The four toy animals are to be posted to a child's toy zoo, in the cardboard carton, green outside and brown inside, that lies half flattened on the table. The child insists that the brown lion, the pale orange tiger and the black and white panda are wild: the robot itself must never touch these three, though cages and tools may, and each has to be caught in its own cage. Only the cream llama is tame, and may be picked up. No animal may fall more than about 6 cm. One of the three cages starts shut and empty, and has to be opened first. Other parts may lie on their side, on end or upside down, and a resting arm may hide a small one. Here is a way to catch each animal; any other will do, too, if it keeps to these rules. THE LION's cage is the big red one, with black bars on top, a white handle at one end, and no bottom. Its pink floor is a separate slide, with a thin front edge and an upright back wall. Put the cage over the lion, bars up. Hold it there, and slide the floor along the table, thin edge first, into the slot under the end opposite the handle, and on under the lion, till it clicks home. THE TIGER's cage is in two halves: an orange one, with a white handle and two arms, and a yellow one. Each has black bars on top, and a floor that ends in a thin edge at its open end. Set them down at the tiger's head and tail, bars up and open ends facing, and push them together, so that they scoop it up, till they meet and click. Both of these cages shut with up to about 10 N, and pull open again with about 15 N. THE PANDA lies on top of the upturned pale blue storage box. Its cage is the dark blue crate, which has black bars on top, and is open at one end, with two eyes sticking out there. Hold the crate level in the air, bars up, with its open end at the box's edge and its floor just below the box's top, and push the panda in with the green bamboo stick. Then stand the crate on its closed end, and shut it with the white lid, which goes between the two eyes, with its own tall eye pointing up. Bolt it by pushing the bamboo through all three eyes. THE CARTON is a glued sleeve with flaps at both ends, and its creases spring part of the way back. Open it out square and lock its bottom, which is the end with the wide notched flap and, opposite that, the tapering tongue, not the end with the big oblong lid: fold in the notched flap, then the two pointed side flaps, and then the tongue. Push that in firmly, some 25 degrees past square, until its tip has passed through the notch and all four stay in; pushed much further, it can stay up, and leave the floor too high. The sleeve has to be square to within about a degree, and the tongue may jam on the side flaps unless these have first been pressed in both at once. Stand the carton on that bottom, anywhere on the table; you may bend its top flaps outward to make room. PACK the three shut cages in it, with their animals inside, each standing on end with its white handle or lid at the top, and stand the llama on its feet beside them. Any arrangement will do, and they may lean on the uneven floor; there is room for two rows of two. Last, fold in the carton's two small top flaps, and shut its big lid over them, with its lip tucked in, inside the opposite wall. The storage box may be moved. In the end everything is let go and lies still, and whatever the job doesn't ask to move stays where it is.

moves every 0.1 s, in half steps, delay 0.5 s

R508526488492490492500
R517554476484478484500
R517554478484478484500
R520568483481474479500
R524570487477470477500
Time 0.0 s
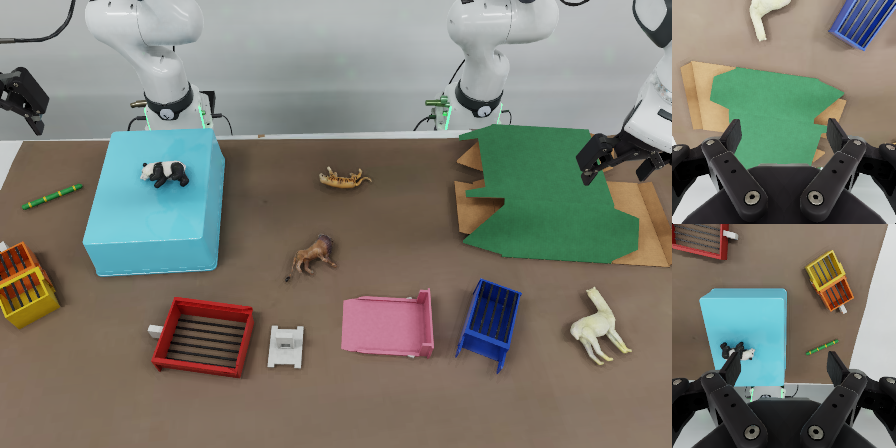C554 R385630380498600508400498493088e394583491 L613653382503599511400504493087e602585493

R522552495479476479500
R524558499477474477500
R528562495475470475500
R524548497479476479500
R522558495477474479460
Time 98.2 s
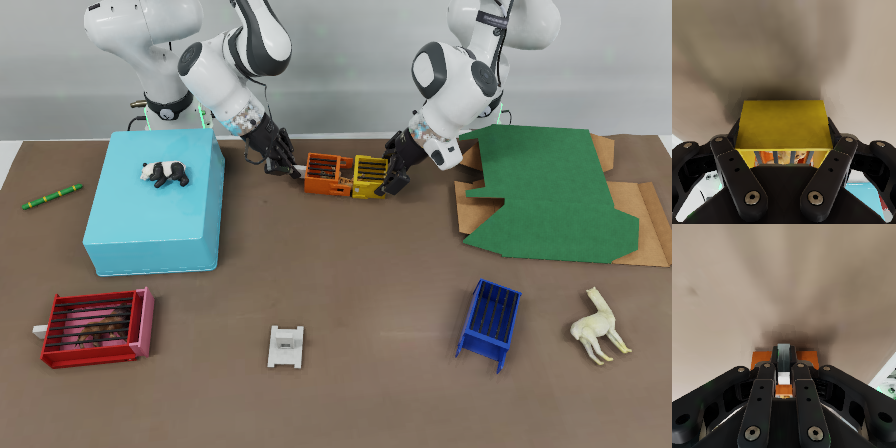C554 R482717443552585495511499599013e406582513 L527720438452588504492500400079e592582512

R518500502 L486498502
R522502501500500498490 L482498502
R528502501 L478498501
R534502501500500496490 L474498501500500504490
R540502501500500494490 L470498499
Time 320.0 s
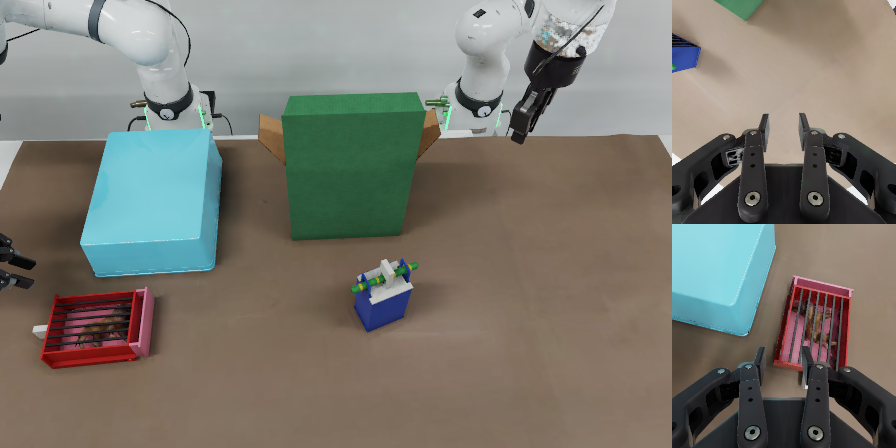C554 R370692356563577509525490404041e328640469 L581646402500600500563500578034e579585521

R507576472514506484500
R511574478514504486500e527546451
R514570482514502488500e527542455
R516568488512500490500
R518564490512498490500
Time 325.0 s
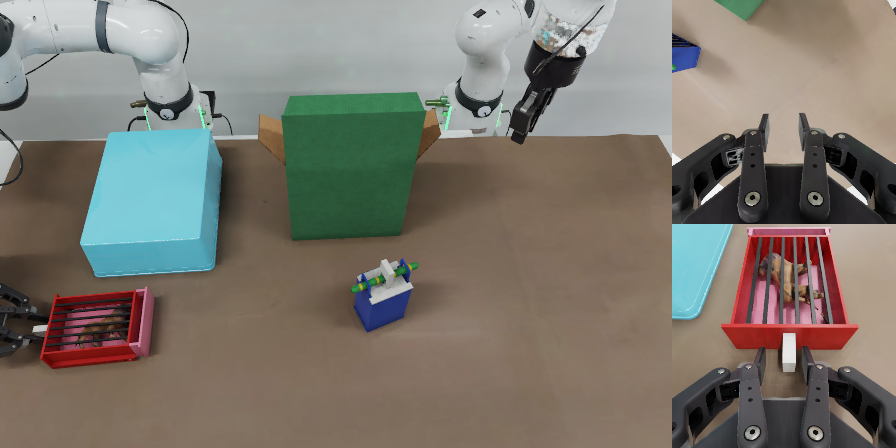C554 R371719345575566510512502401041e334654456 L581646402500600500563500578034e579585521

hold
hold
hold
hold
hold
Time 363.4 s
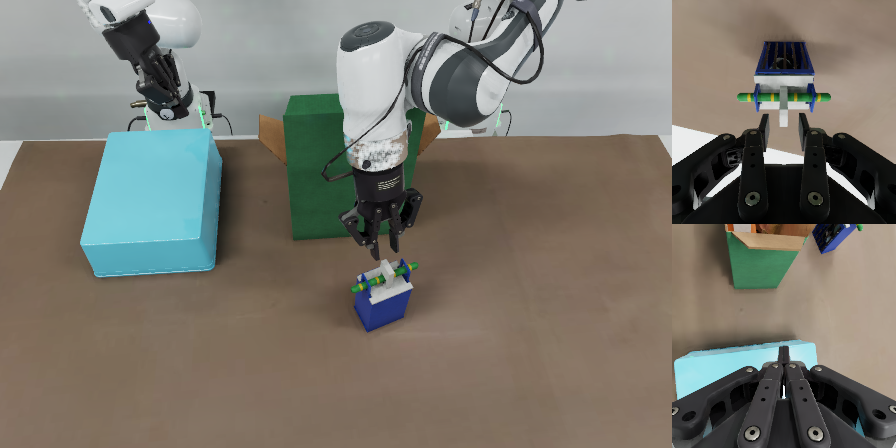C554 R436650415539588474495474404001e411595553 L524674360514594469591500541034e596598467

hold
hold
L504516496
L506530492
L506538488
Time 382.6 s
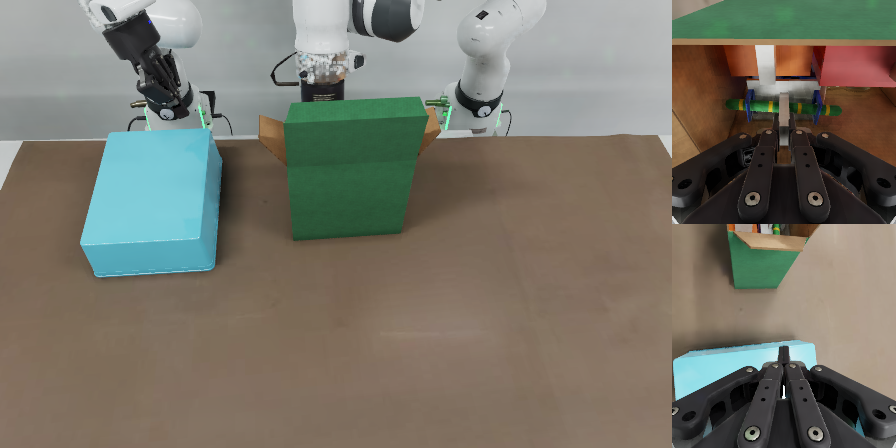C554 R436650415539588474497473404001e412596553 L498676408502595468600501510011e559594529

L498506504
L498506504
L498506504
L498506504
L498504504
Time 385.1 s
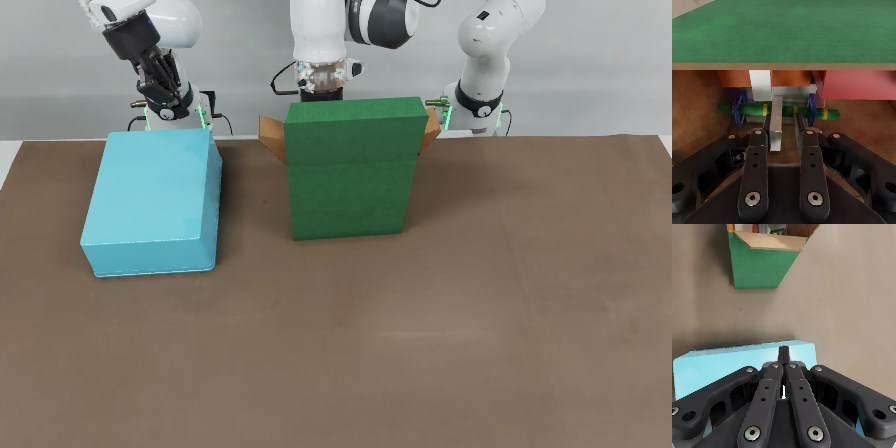C554 R436650415539588474497473404001e412596553 L499680408505594466599499510027e556597531

L496496504
L498472512
L499446522
L499422530
L501412534
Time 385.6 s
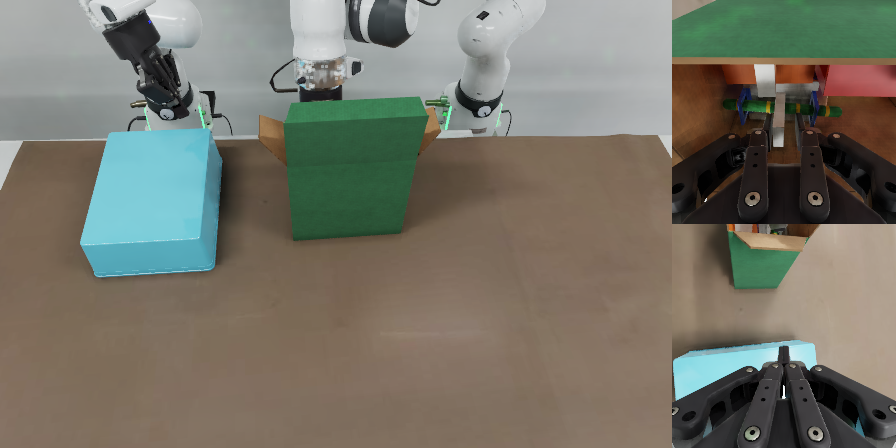C554 R436650415539588474497473404001e412596553 L498679408503594466600500510027e557596532

L503410534
L505410532498500492500
L509410530496498492500
L511408528496498490500
R526512503 L535430521496484496500
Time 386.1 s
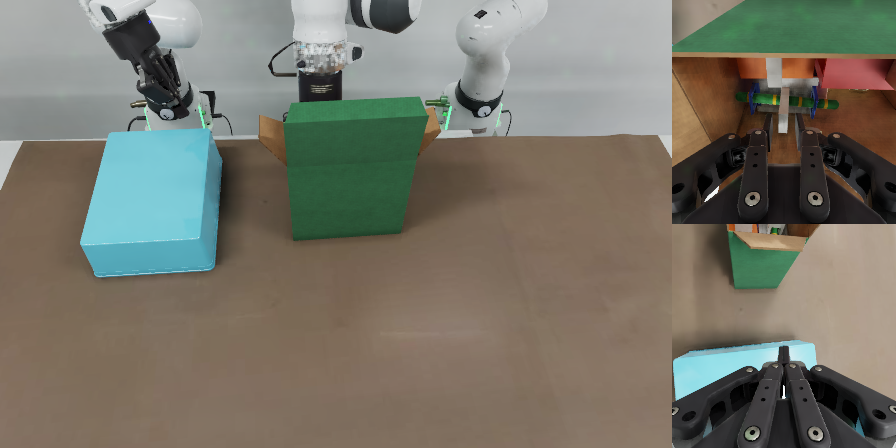C554 R436650415539588474497473404001e412596553 L496670411500595467600503509027e560595534

R554524503 L558454515498472502500e495520550
R560526504 L562476510496468502500e489524552
R578532504 L570490510498462506500
R586534502 L574496514498456508500
R574530500 L568498516496460508500
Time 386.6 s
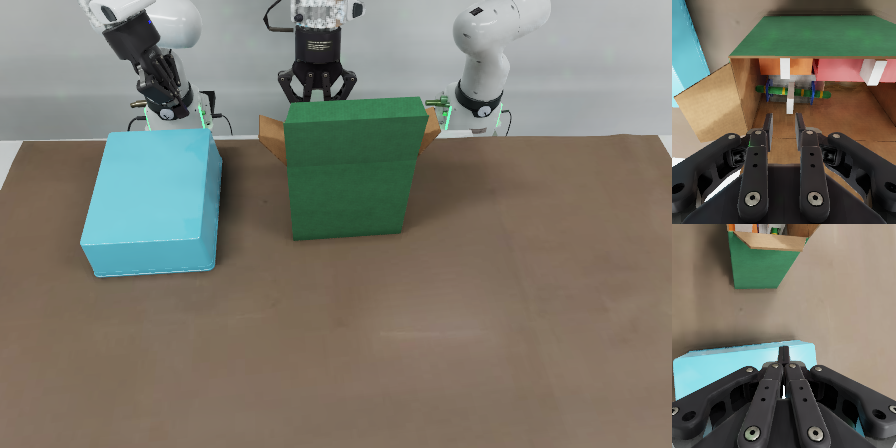C554 R436650415539588474497473404001e411596553 L495654418497596471600505508027e565593537

R580532500 L572496518498458508500
R586536500500500494500 L573496522498456510500
R576530498502500494500 L566496520498460508500
R556524495502500494500e495484478 L574494520498456512473
R536514493504500492500e493482476 L579494522500452514473
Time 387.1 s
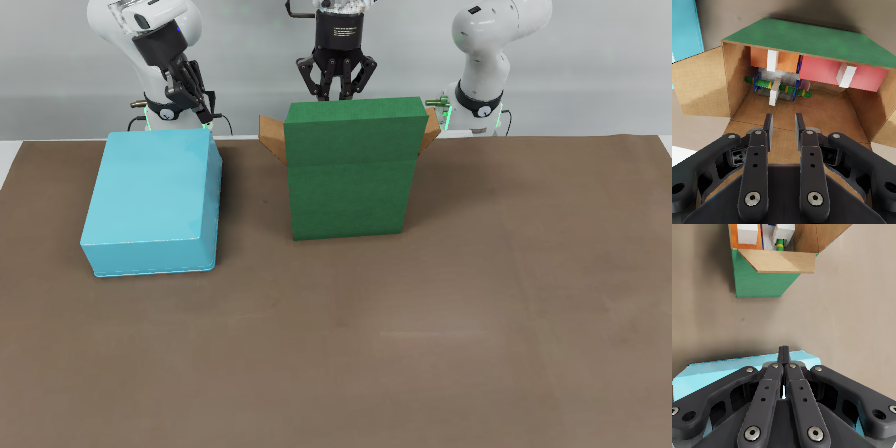C554 R448655417537589474497473404001e411596554 L505650418494597475596513526027e567593540

R524508489504498492500 L587492524500446518474
R520508489504498492500 L593492526502444518490
R518506488504498492500 L593492528502444518500
R518506488504498492500 L593492530502442518500e476556573
R516504490504498494500 L591492530501442520500e474558571
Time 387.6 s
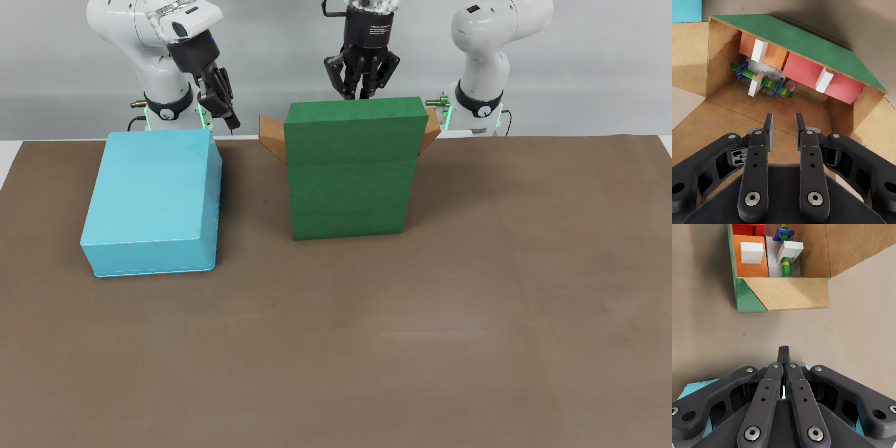C554 R457659419536589472497471404001e411597554 L515649420489597477586521547010e568595546

R514502492504498496500 L591490530501442520500
R510496494 L591492530501442520500
R508492496 L591496528503442520500
R506492498 L589504528503442520500
R502494500 L589510526503442520500
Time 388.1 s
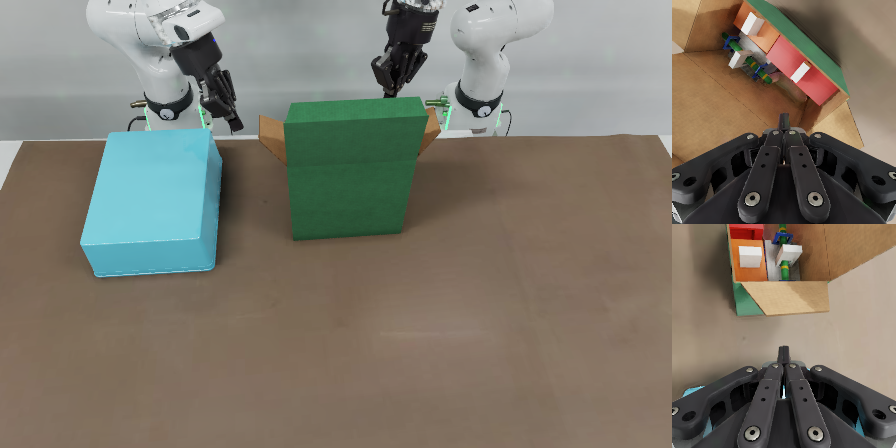C554 R458660418538588473495472404001e411596553 L529648422481596479564529571000e569598552

L587520526503442520500
L583528528503442520500
R496502502 L561524526502456512500
R496502502 L551528521502458510500e453562539
R496502502 L544530517502458510500e451560533
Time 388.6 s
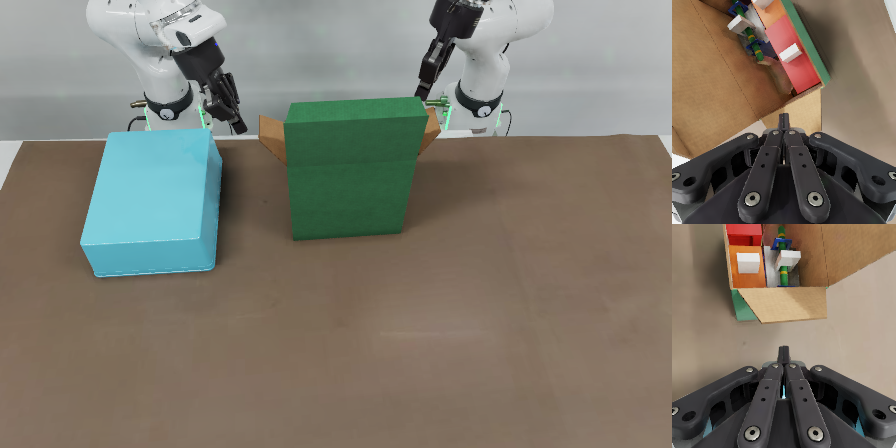C554 R460660417540588474496474404001e410594551 L544647425472593477534532589000e568602559

R496502502 L542530513502460510500
R496502502 L536530509500464508500
R496502502 L528528507500468506500
L520522505498472504500
L518520500496474502500
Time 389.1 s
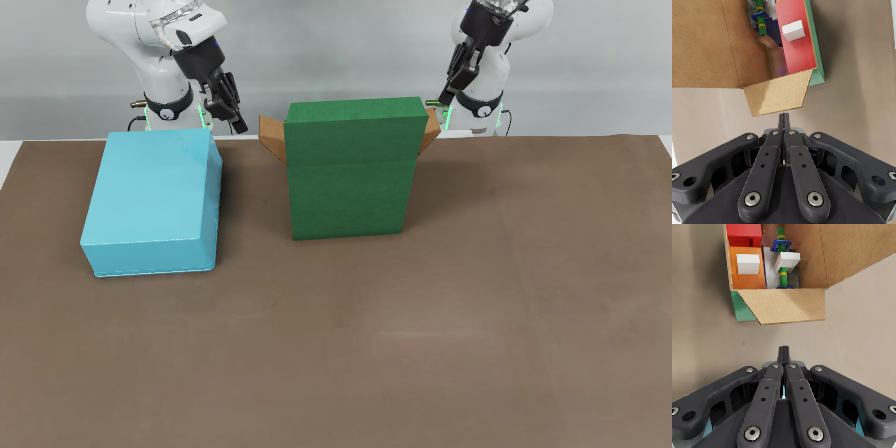C554 R460660417540588474496473404001e411594551 L553652427466591474507530595000e566606563

L518520498496474500500
L518522498496474500500
L518522498496476498500
L518516498496480496500
L518510500494482494500
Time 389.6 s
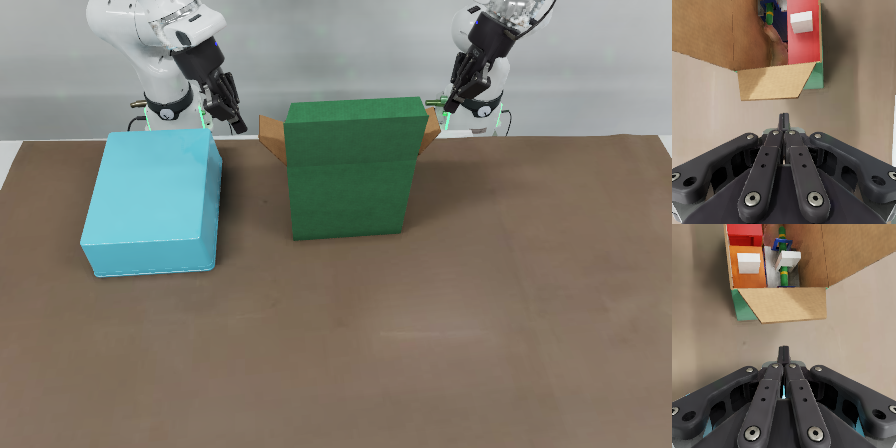C554 R460660417540588474496474404001e411594551 L556657428462589473491526596000e564608564

L518504500494484494500
L516502500494486494500
L516502502494488494500
L516502502494488494500
L514500502494490494500
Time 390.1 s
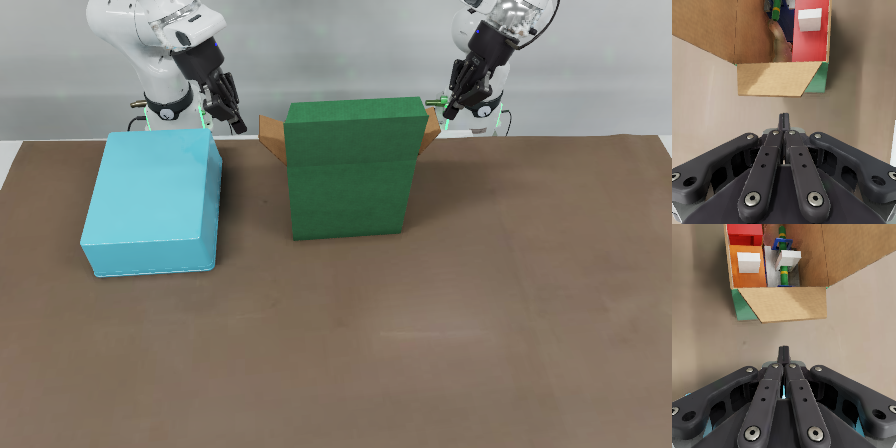C554 R460660417540588475496474404001e411594551 L556660427461588472485524596000e563609564

L510496502494492494500
L506492502494496494500
L502492502
L498494502
hold
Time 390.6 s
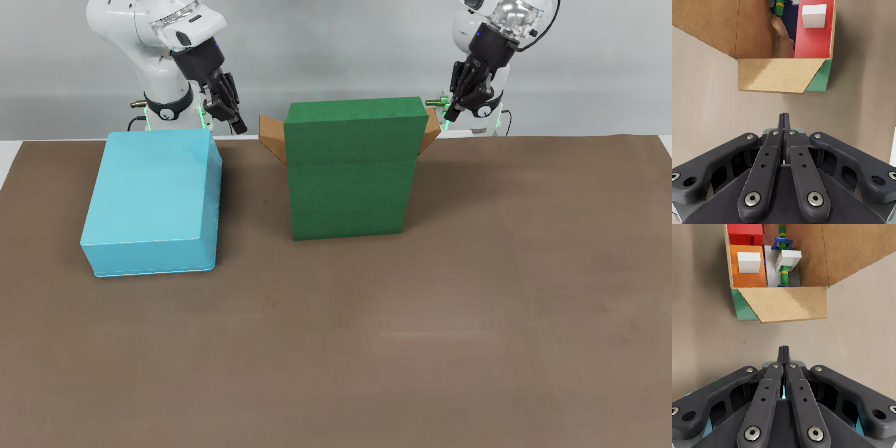C554 R460660417539588475496474404001e411594551 L557661427463588470481524595000e562611565

hold
L496502500
L496502500
L496502500
L496502500
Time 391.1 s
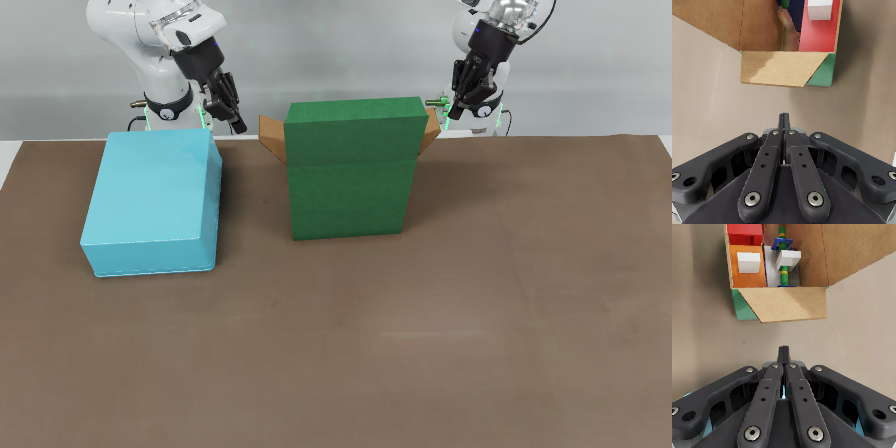C554 R460660417539588474496474404001e411594551 L558660428467588466480528594000e559615567

L496502500
L496502500
L496502500
L496500500
hold
L496498498
L496496498
L498494498
L498494498
L500494498
L500496498
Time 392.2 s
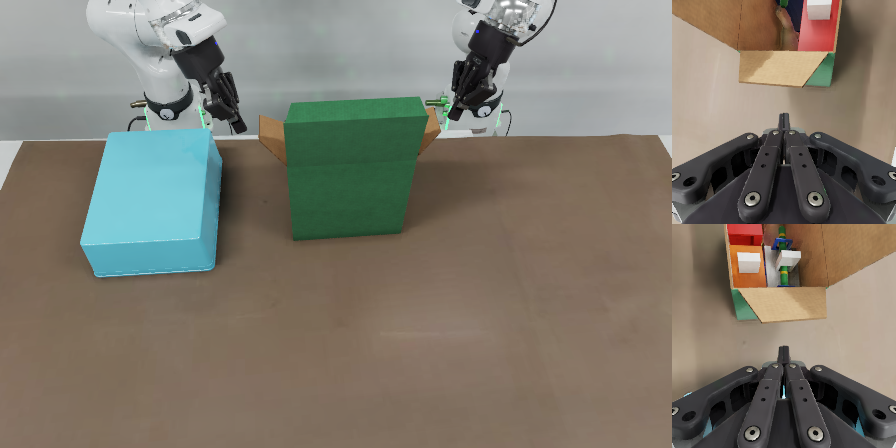C554 R460660417539588474496474404001e411594551 L558661428466588467480527594000e559614567

hold
hold
hold
hold
R524498505 L480500499
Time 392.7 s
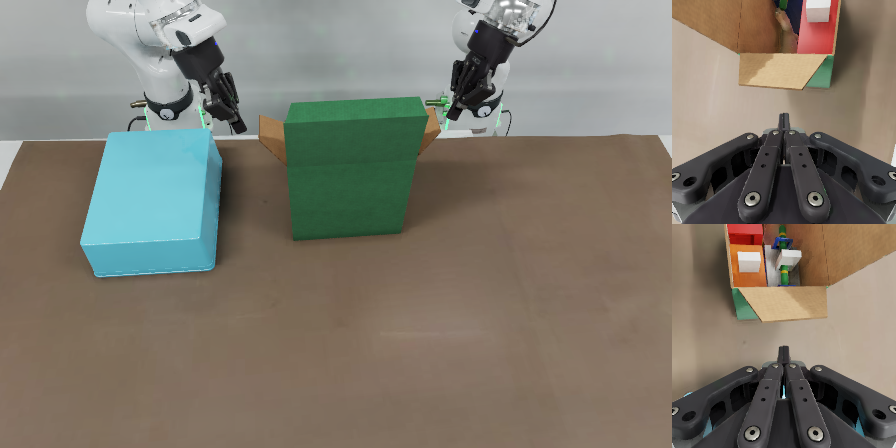C554 R460660417539588474496474404001e411594551 L558660428466588467480527594000e560614566

R546498507 L458500499
R566496510 L436500496
R578490508 L424500494
R584482502 L422500492
R586478500 L424498488500494500500
R584482496 L426502488500494500500
R584488494 L430506488500494502500
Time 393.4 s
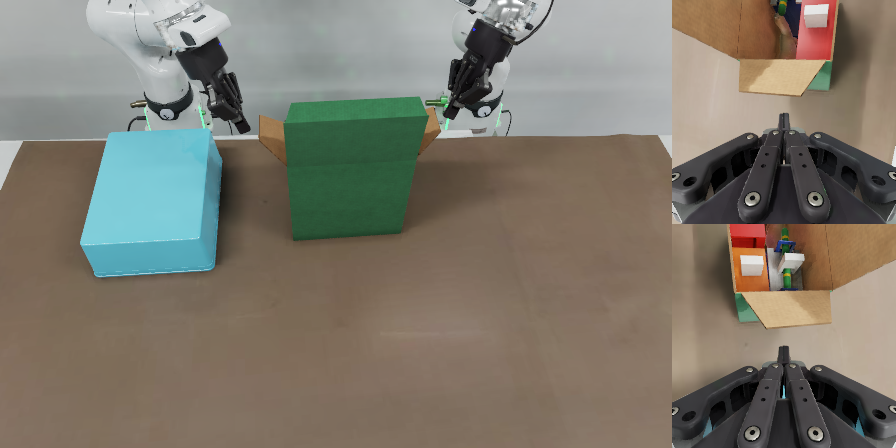C554 R463661419539589475497474403001e412595551 L554660428465588468482527595000e560614567

R584496492e491472456 L430512488500494502500
R584502490502498494500e491468448 L432516488502494502500
R588506490502496492500 L430516488502494502500
R594506490504496492500 L430516490502494502500e480506489
R580502492504496492500 L448514491502494502500e482508494
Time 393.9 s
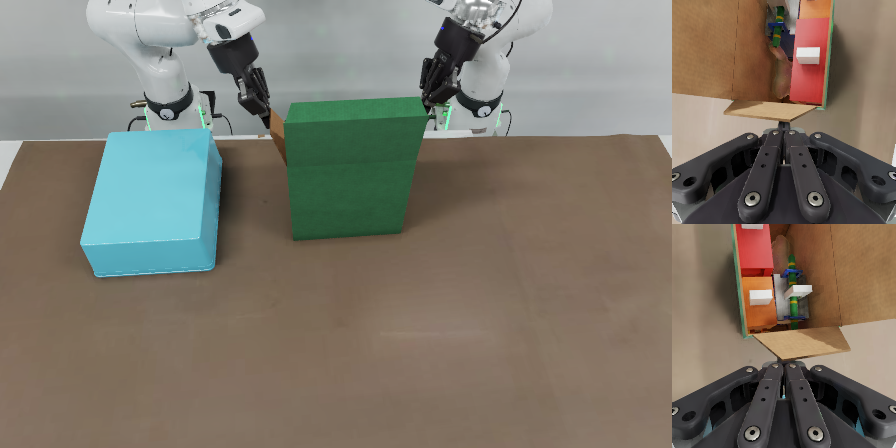C554 R475660421537589473496473404001e414596552 L540659427465588468483528595000e559615567

R564498492506496492500 L468512491500494500500
R546494491506496492500 L488508490500492500500
R536494491504498492500 L496506490500492500500
R522466489504498494500 L508478490500492500500
R512438488504498494500 L518450492500492500500
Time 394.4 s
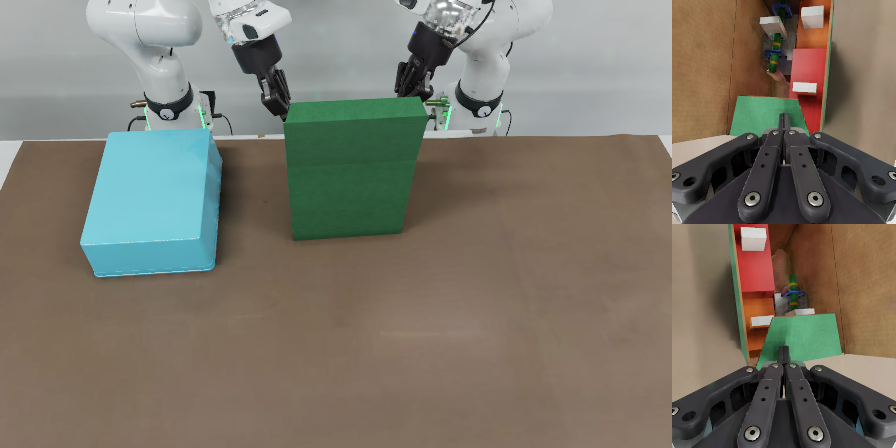C554 R485662422536589471496471404001e415595550 L529661426464588469483527595000e558615566

R500414490504498494500 L528424495500492500500
R484402492506498496500 L538412499502492496500
R472398491 L542410501504492494500
R464398495 L542412501504492494500
R470428497 L530442499504494494500
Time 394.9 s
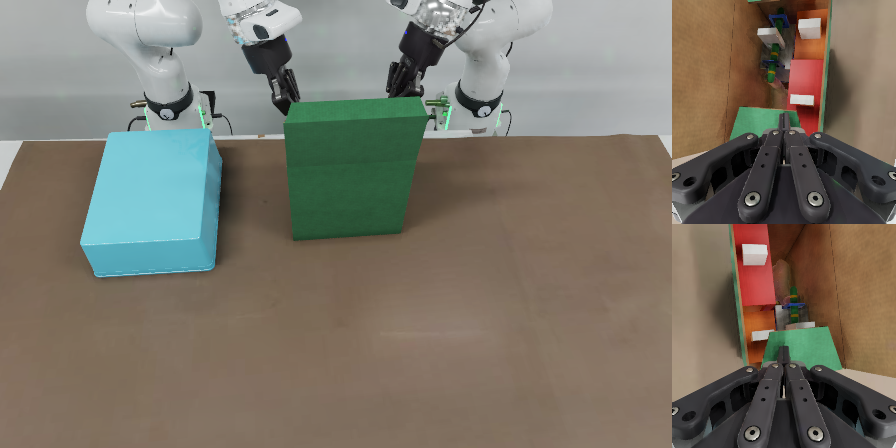C554 R488659421538588472496471404001e414594548 L527659426463587468483528594000e558615565

R478458499500502506500 L520472499504494494500
R482484500500502508500 L512496498506494494500
R484496500500502508500e490496496 L510508500506494494500
R484498500500502508500e490494496 L512508502506494492500
R484496500502502508500 L512508502504494492500
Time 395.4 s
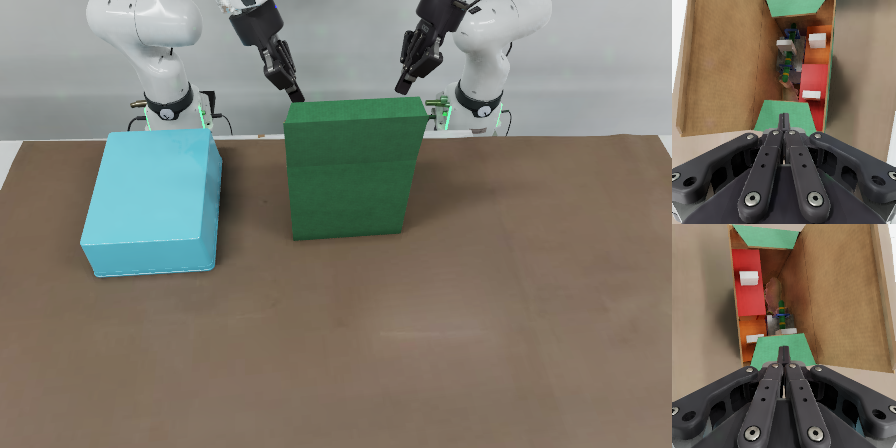C554 R486641420543586474496473404001e413593547 L533640426462586466482529594000e559613564

R490496500 L508504500504494494500
R494494500 L504504500502496496500
R498496498 L502504498
hold
R504502498
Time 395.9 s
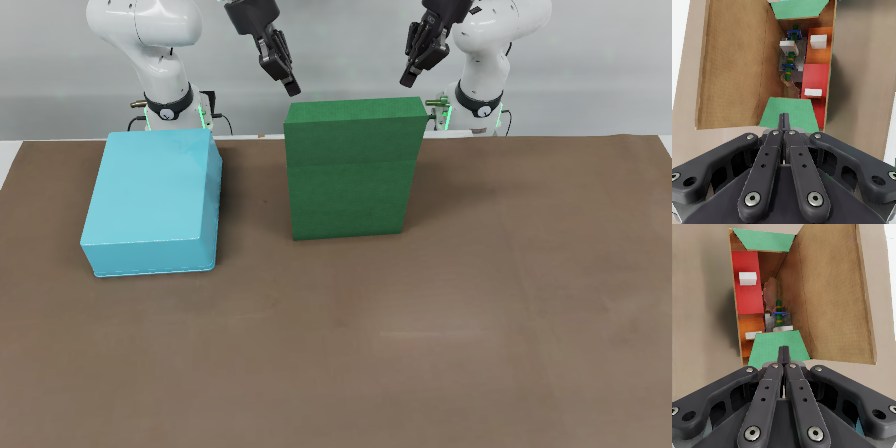C554 R484641420540588473496473404001e412593548 L534640426463587468482527594000e559611563

R504504498
R504504498
R504502498
R504502496
R504500496
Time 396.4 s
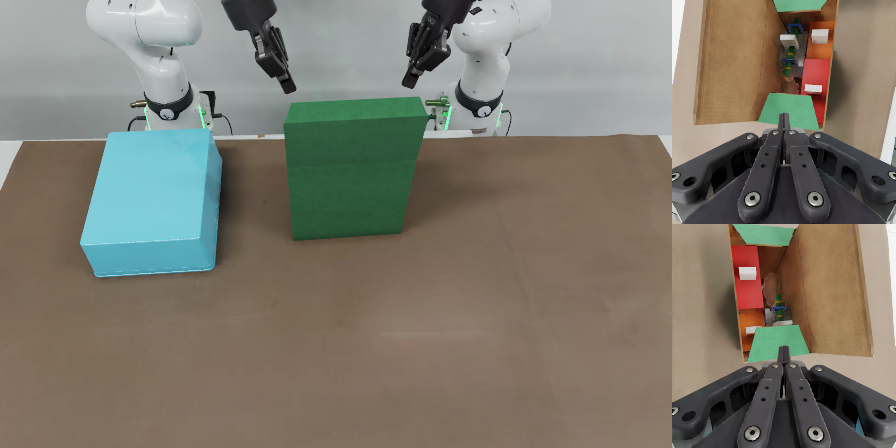C554 R483640420539588473496473404001e411592548 L534641426466588468480526594000e558612562

hold
hold
hold
hold
hold
R481506477504500500540 L494502508498510496500
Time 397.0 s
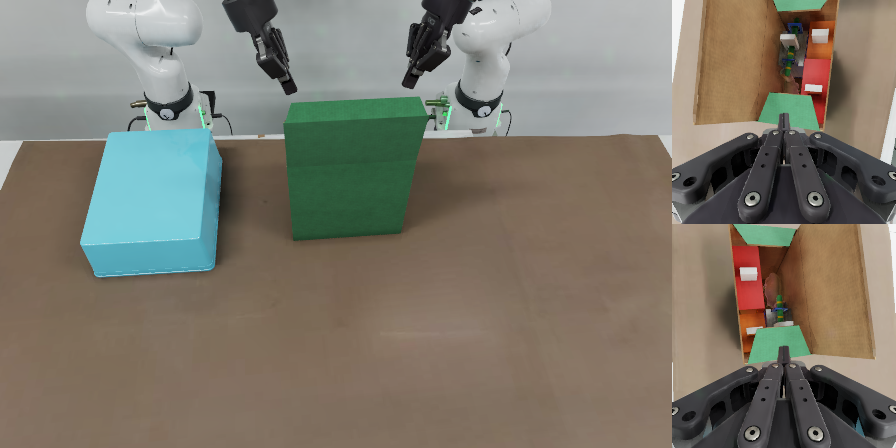C554 R484640420540588475497474404001e411592547 L534641426466588468480526594000e558612562

R463510455508498500540 L486506514498520492500
R450514435514496502540 L482508518496530488500
R448516419518494502540 L475512521496536486500
R452514407520492501540 L475514521498540486500
R462512409520490501540 L475514519498540488500
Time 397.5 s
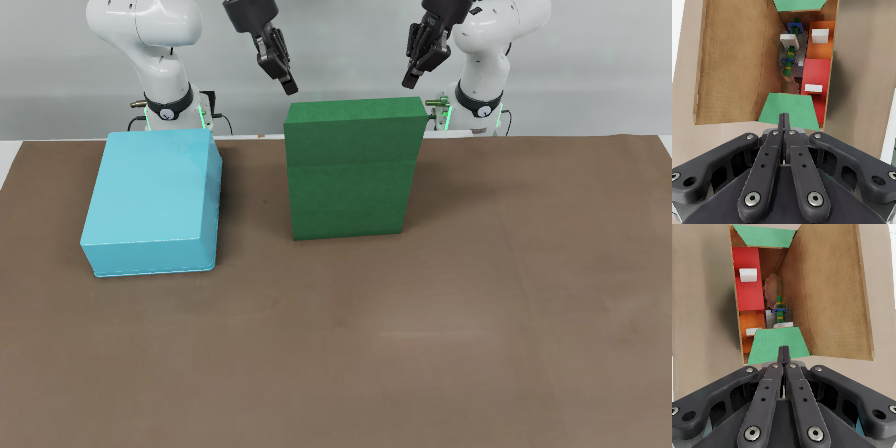C554 R483640419539588475496474403007e411590543 L534641426466588468481527595000e558612563

R476508405520490501538 L476514517500540488500
R486504404518490500526 L474514517500542488500
R494500406518490500514 L474514515502542488500
R512500404518490500500 L470514517502544488500
R526500405520490501500 L470514517502544488500
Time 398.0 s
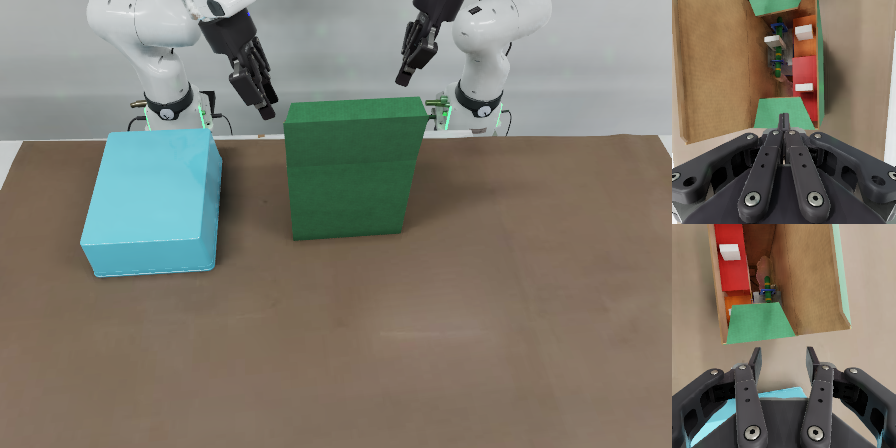C554 R474643407538591483496483402061e410586532 L531642429468591471499530595000e559611563

R534498417520492499500 L472512515502542488500
R554498425520494499500 L472512515500542488500
R570496432520494499500 L472512517500542488500
R578494442520494499500 L472512517502540490500
R593494458520492497500 L471514519502542488500
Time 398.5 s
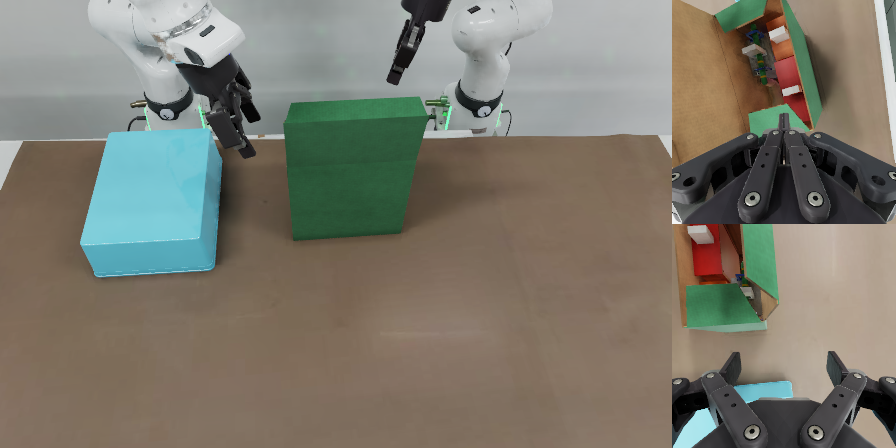C554 R471645390535593493500493400087e408582508 L528644433472593477522530593000e561610563

R601498471522492497500 L472514517502544488500
R599498481520492497500 L472514517502542488500
R602500495520494497500 L472514517502542490500e513478480
R604498505520494497500 L472514517502542490500
R602498513520494497500 L474512517502542488500
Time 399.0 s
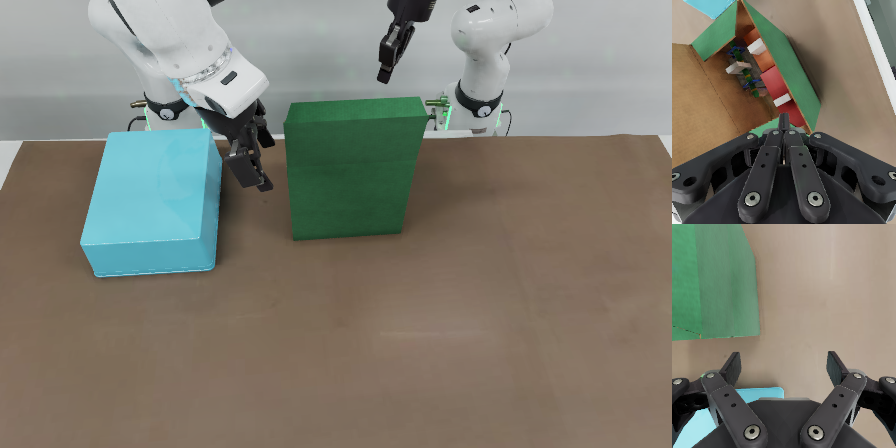C554 R480646378533594505502504400087e405586483 L524646436476595482543528586000e564607562

R604496519518492496500 L474512517502542488500
R604496519518492496500 L471512519502542488500
R602498519518492496500 L471512519504542488500
R574494512514494496500 L478510513504532494500
R546492503510496496500 L474512515504538492500
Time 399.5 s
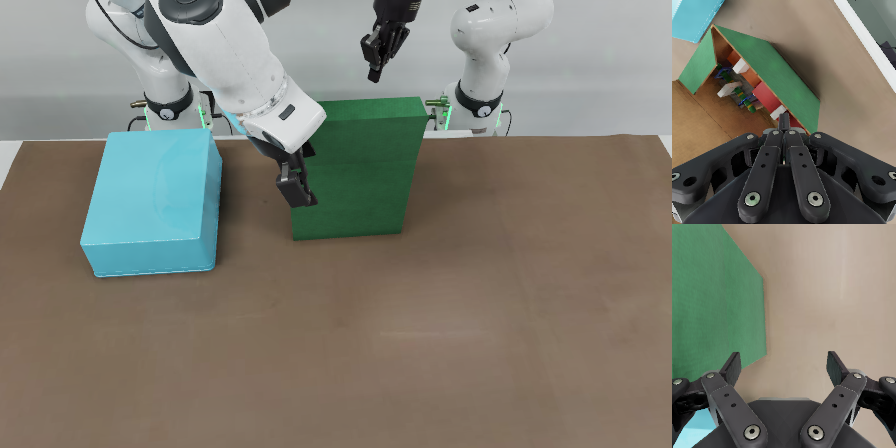C554 R497649377532593516504516401087e408596464 L520648439481597485563524574000e565606561

R520486499506496494500 L471514519504544488500
R506482498502496494500 L465518525502552484500
R504478502 L461518529502556482500
R504480508 L461516527504556484500
R506484510 L465514525504550486500
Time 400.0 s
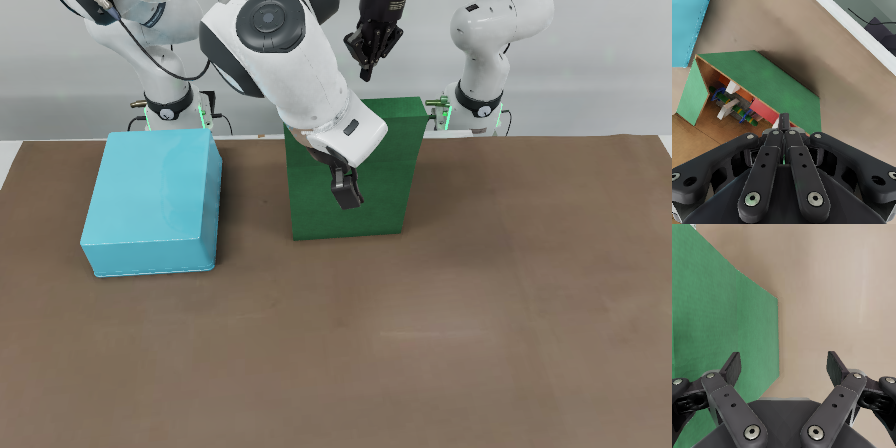C554 R513652380531592526506525403087e416605454 L517649442487598488579518558000e566604560

R506490510 L471512519504544488500
R506496508 L480510513506532492500
R504498506 L482508514506530494500
L482508514506528494500
L480510515506530494500
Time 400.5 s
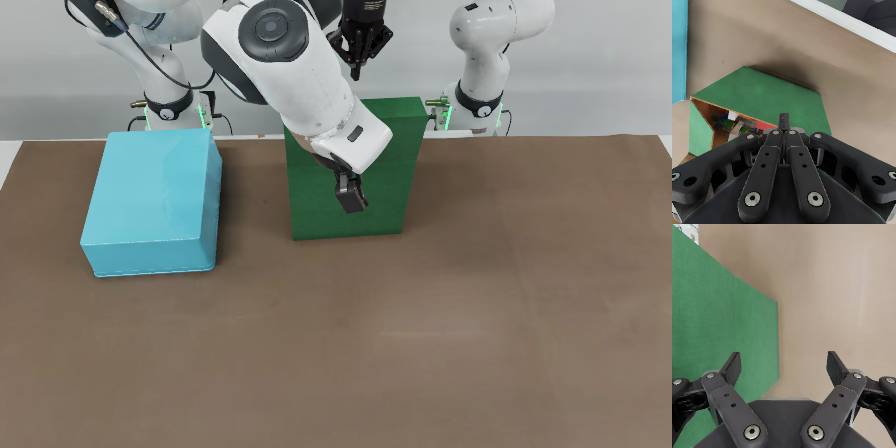C554 R513650379532591526506525403087e418608452 L512652445495599489593509536000e567603559

L480510515506532492500
L482510514506528494500
L486508512506522496500
L488506508506516500500
L492504506506512500500
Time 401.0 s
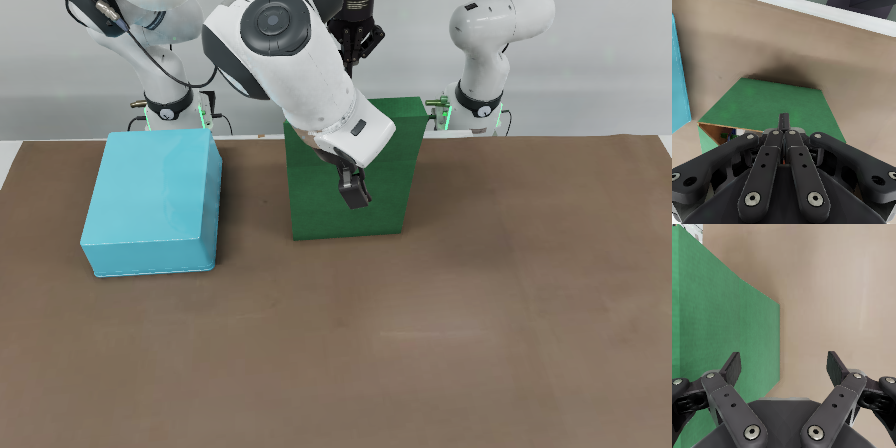C554 R513649380532591526508525404087e418608453 L509653447500599489598503522000e568602558

L492504506506510502500
L494504504506510502500
L492504506506510502500
L494504504506508502500
L494502502504504502500
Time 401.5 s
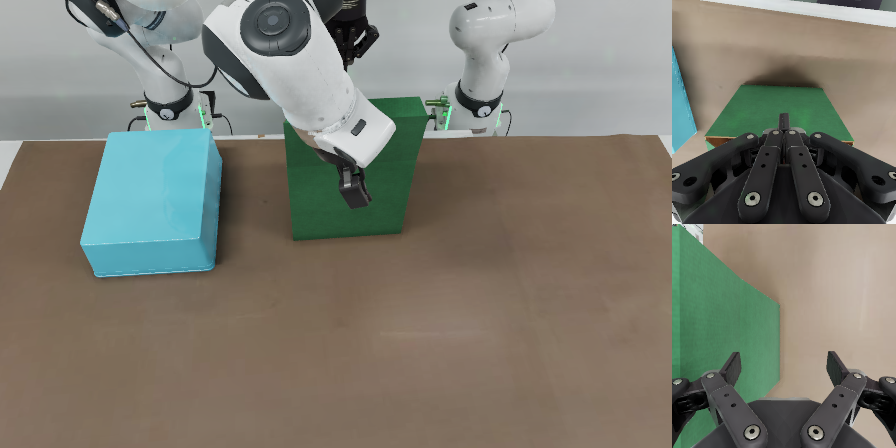C554 R513649380532591527508525404087e418608453 L508653448502599489599500514000e568601557

hold
hold
hold
R497508524510500502500 L502502492
R495512548518500502500 L504504486
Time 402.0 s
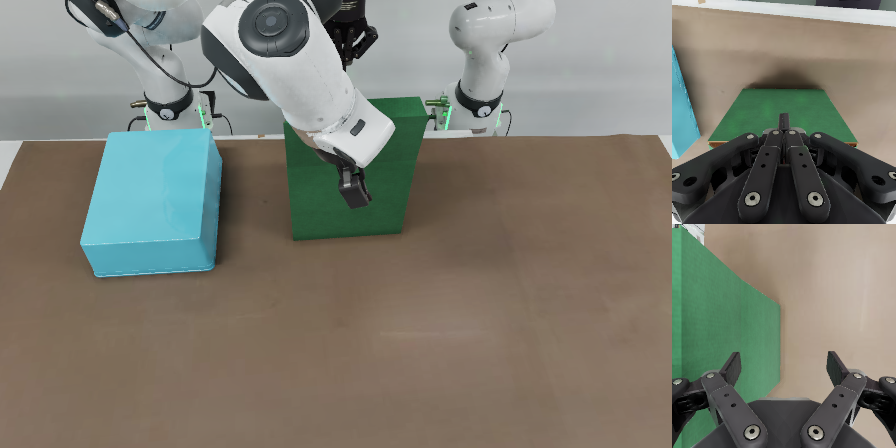C554 R513649380533591527508526404087e418608452 L507654449501600491599500510000e569600556

R492516568526500505500 L505508480
R490516576528502505500 L505510476
R488518580530504507500 L505514470e505486480
R486520580528506507500 L505516468e505484476
R484526582528506509500 L503518468
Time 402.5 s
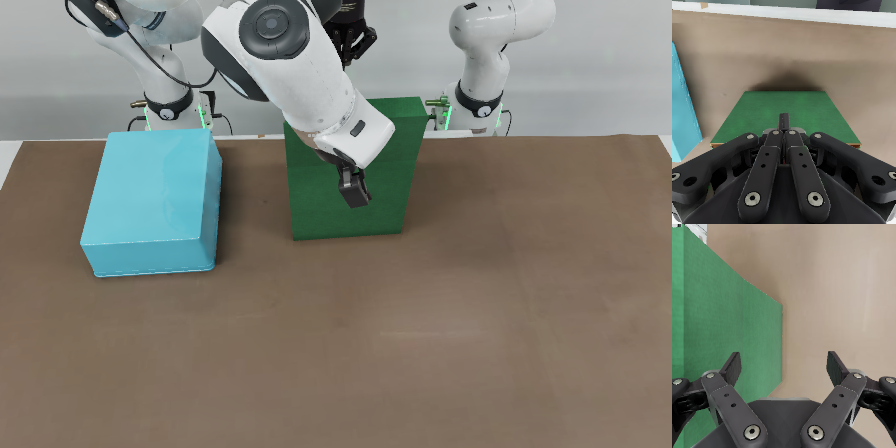C554 R513650382532590531509529405087e418608452 L506654449501600492600500509000e570599555

R482530582526504511500 L501520472
R482522562518504510500 L501516480
R485524554512504508500 L501514480
R487522548508504508500 L503514478
R487518536504506508500 L503512480e500492486
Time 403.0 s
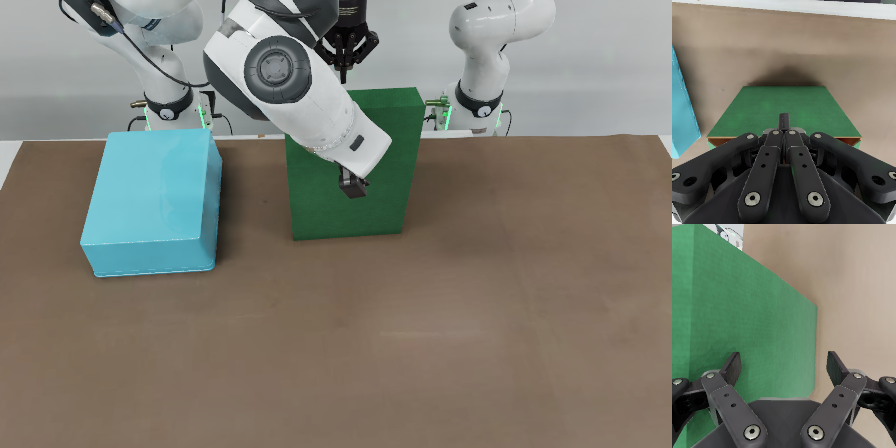C554 R513654395532582548510548413087e415607452 L507655445501600492600500509000e570597552

R489520532502506506500 L502510482e504492488
R493520528500506506500 L500510488
R493522526500506504500 L498508494
R495516520498504504500 L496506496
R496516516496504504500 L498506498
